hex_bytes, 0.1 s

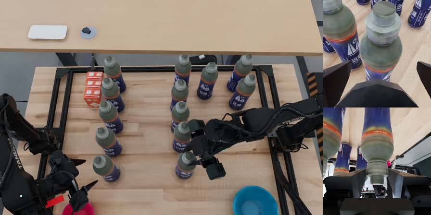R 76 803 199, -68 70 -22, 31 0 -95, 39. L -247 825 157, 63 64 45, 58 -1 -81, 76. Camera 1018, -1 91 42, 100 1 0

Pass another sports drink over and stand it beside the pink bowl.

7D97FD7E1800800800FFF83B8017D17CD80582B093
